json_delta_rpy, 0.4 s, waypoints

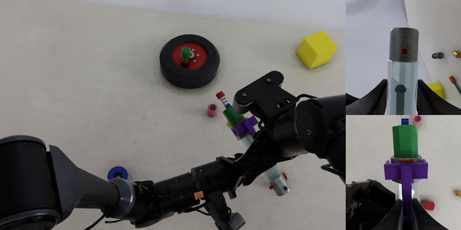R 273 -179 177, 26 19 -95, 65 -76 3, 9. L 258 -192 136, 46 -88 -6, 22 18 -96, 30. Camera 10 -61 722, 48 7 -87, 14 -99 0

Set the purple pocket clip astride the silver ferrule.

{"right": {"position": {"x": 1.4, "y": 0.5, "z": -5.1}, "rotation": {"roll": -0.4, "pitch": 0.9, "yaw": 0.0}, "grip": 0.00}, "left": {"position": {"x": 0.1, "y": 0.0, "z": 0.1}, "rotation": {"roll": 0.0, "pitch": -0.1, "yaw": 0.0}, "grip": 0.00}}
